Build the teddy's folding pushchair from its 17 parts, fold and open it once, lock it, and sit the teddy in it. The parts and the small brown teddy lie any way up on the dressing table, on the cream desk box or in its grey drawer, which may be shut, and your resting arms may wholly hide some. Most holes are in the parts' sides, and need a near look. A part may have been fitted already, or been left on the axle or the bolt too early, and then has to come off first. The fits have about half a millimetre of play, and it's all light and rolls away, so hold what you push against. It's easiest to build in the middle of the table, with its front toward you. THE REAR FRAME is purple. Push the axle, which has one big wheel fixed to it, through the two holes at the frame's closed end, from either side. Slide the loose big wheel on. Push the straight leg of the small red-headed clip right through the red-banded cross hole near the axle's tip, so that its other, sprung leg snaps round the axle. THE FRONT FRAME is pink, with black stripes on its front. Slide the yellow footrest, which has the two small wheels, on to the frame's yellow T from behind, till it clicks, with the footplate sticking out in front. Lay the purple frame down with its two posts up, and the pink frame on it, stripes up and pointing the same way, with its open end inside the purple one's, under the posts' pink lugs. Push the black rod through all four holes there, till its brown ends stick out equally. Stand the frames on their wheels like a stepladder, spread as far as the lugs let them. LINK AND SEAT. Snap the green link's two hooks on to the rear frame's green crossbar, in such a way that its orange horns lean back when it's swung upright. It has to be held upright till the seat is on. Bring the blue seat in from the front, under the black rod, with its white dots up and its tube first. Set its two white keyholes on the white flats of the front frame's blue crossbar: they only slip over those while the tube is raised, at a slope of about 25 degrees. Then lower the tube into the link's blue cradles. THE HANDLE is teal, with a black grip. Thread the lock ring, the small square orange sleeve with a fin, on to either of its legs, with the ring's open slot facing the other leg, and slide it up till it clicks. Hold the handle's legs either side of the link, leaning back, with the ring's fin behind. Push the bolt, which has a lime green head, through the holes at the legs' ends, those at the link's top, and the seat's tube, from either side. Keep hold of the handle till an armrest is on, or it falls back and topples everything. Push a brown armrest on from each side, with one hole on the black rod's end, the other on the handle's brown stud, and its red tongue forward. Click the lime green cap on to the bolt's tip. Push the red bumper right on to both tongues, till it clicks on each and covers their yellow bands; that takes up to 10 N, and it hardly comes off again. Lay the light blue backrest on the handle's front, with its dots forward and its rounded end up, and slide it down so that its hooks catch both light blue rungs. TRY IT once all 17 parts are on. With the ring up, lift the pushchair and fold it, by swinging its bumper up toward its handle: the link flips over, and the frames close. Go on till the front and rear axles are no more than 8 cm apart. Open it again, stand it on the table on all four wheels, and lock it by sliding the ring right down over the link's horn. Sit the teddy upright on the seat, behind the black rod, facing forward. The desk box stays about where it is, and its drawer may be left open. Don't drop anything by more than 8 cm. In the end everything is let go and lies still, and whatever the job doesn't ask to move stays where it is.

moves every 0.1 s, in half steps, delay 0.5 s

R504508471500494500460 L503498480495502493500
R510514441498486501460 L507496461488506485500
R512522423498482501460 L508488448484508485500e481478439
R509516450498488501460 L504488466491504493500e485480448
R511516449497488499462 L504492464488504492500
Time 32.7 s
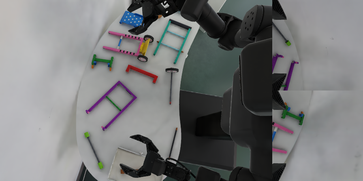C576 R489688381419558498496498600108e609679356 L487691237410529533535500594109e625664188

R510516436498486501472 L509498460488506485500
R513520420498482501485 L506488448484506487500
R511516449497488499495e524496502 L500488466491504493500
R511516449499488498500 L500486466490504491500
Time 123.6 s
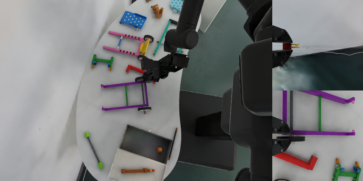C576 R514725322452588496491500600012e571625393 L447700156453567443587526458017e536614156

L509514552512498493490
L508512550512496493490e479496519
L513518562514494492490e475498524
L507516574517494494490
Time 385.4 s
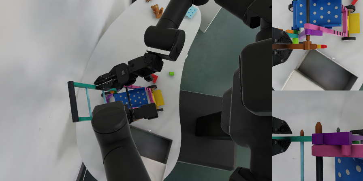C576 R463675297414547481521499402012e562638383 L489683263500600500522500402012e521564206

L497500508
L496500512
L495500515
L496500512
L497500508e492510497
L498500507e493510494
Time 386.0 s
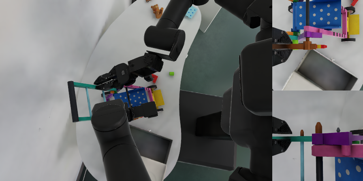C576 R463675297413546481521499402012e562638383 L489683264500600500522500402012e521565206

L498502505
L498500505
L498500505
L500500504
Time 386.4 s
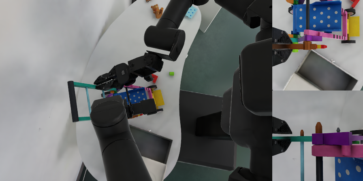C576 R463675297413546481521499402012e562638383 L488683266500600500522500402012e520565208

L500500504
L498500505
L498500505
L498500505
L498500505
L498500505
L500500504
R500500500500500500517 L500500504
R500500500500500500517 L498500505
R500500500500500500514 L498500505
R498500501503502501506
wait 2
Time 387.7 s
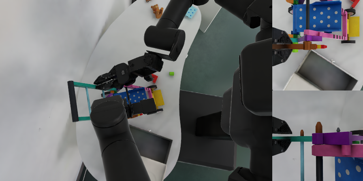C576 R463675297413546481521499402013e562638383 L488683266500600500522500403012e519566207

R499498503
R499500503
hold
hold
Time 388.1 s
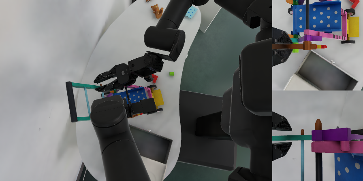C576 R463675297413547482520499402027e562638383 L488683266500600500522500403012e519566207

hold
hold
R512492504
R526486505
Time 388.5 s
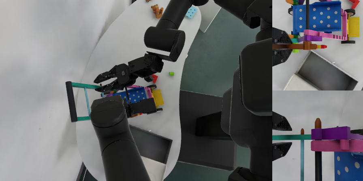C576 R463675297413546482520500402028e562638383 L488683266500600500522500403012e519566207

R545476511
R558466512
R540478509
R524502529500498496500
R523518555501500491500
R525522572503502490500
R518516549502500495500
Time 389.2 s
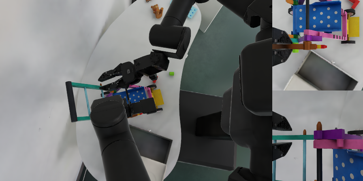C576 R469671298413546482520500402028e565636386 L488683266499600500522500403012e519566207

R518516549502500495500
R524518557503498492500
R525522572505500490500
R517514549502502495500
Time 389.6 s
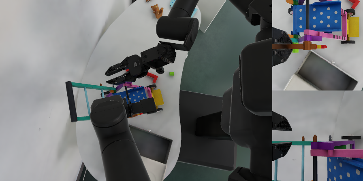C576 R475672305415550482521500402028e572632391 L488683266499600500522500403012e519566207

R518514547502502495500
R525520555503498492500
R527524571505500490500
R517514551504502494500
